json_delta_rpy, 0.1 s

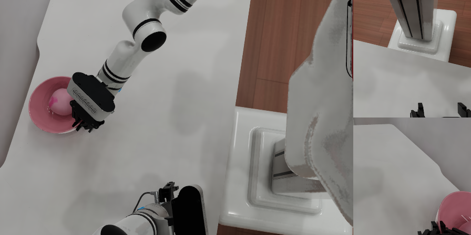R 511 39 68, 51 46 -72, 81 -54 22, 5. L 244 187 100, -23 -21 -95, -27 95 -15, 62. Camera 244 168 792, 4 -25 -97, -99 -16 0

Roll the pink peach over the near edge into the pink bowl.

{"right": {"position": {"x": 0.5, "y": 1.0, "z": -2.3}, "grip": 0.00}, "left": {"grip": 1.00}}
